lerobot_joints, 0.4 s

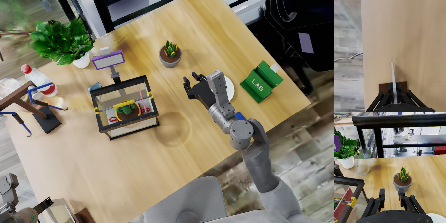R joints 2 9 -19 -120 13 45 -6, 514 -56 295, 90 34 -26, 35 -94 0, 26. L joints 72 55 -61 -121 -127 57 51, 214 487 150, 23 6 -97, 44 -90 5, 5. Camera 177 83 1025, 31 -6 -95, -18 -98 0
{"right_j1.pos": 2.3, "right_j2.pos": 9.2, "right_j3.pos": -19.2, "right_j4.pos": -119.9, "right_j5.pos": 12.9, "right_j6.pos": 44.7, "right_j7.pos": -6.2, "right_grip.pos": 36, "left_j1.pos": 72.0, "left_j2.pos": 55.2, "left_j3.pos": -60.9, "left_j4.pos": -120.9, "left_j5.pos": -127.1, "left_j6.pos": 56.8, "left_j7.pos": 51.0, "left_grip.pos": 6}

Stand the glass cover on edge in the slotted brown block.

{"right_j1.pos": 2.3, "right_j2.pos": 9.2, "right_j3.pos": -19.2, "right_j4.pos": -119.9, "right_j5.pos": 12.9, "right_j6.pos": 44.7, "right_j7.pos": -6.2, "right_grip.pos": 36, "left_j1.pos": 71.1, "left_j2.pos": 55.1, "left_j3.pos": -58.7, "left_j4.pos": -120.4, "left_j5.pos": -124.6, "left_j6.pos": 55.9, "left_j7.pos": 49.1, "left_grip.pos": 0}
